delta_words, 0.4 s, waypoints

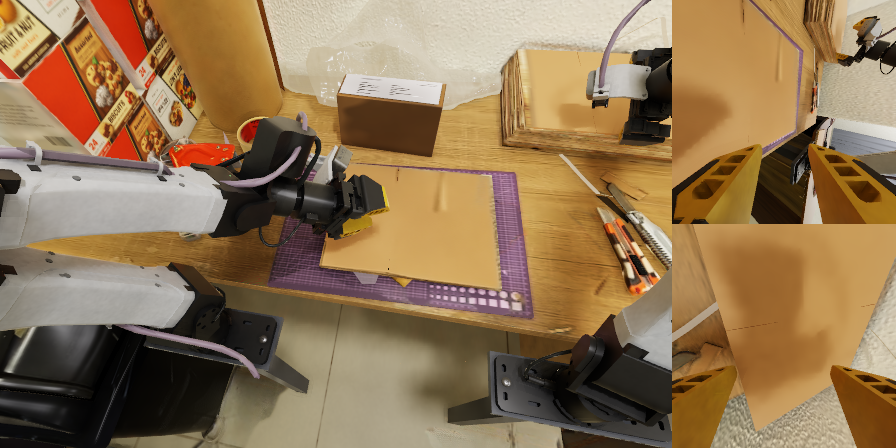R 483 468 497, 11 89 45, 19 -46 87, 94. L 16 461 295, 82 55 12, 56 -83 -1, 45. Camera 581, -8 85 52, 100 9 0

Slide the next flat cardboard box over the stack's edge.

R left 4 down 57 near 7 tipnear 1 tipleft 1 L right 128 down 6 away 28 tipnear 3 ccw 4 tipright 11 close 1
